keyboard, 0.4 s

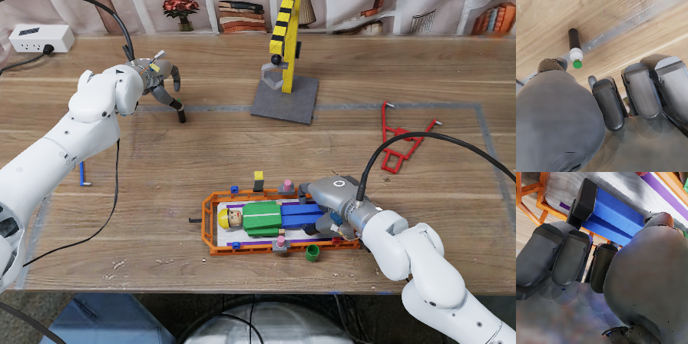R 99 840 399, -27 96 1, 4 2 -100, 41, tips -37 -144 229, -34 -195 230, -10 -145 132, 11 -149 125, 27 -153 115. L -190 790 681, 20 98 7, -25 -1 97, 40, tips -31 141 236, -31 190 236, -4 146 139, 19 148 135, 33 153 123. Camera 879, 0 86 52, 100 0 0

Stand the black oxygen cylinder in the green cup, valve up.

R> f7 x41 L> a1 f16 x1
